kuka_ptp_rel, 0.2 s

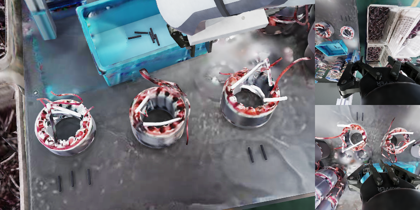R joints 11 0 4 -140 2 137 10, 453 -181 146, -6 1 -100, -3 100 1, 32. L joints 1 -63 8 -160 5 126 4, 348 353 394, 47 0 -88, 2 100 1, 88. Camera -1 4 856, 44 -8 -89, -25 -97 -3

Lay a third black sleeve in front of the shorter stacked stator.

R: PTP_REL {A1 0.48, A2 3.50, A3 0.08, A4 4.58, A5 -0.69, A6 -0.39, A7 0.53}
